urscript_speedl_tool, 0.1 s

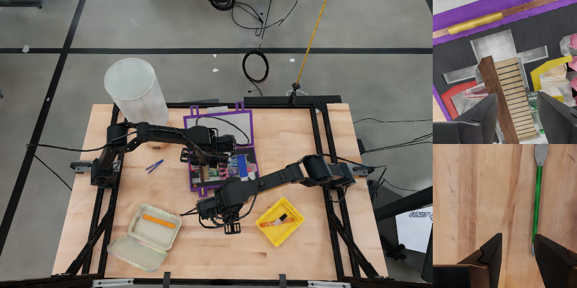R 39 984 173, 0 100 1, -10 -1 99, 24. L -54 996 356, 0 100 -1, 99 -1 -16, 31. Camera 1055, -1 91 41, 100 1 0

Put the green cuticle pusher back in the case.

speedl(in_tool([0.023, 0.028, 0.029, 0.00, 0.00, 0.00]), a=5) # right
rq_move(178) # right
speedl(in_tool([-0.019, -0.152, 0.010, 0.01, 0.00, 0.59]), a=5) # left
rq_move(158) # left
